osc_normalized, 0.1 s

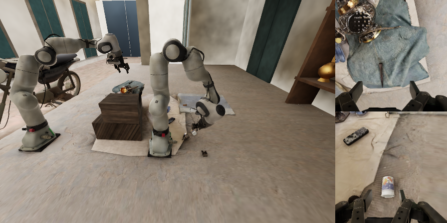R 109 -754 76, 55 24 -80, 26 -96 -11, 56. L 537 -60 415, 29 -8 -95, 26 97 0, 88. Camera -814 -565 745, 87 5 -49, 5 -100 0

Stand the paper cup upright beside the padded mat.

[0.002, 0.000, -0.003, 0.000, 0.000, 0.000, -0.26, 0.000, 0.000, 0.000, 0.000, 0.000, 0.000, -1.00]
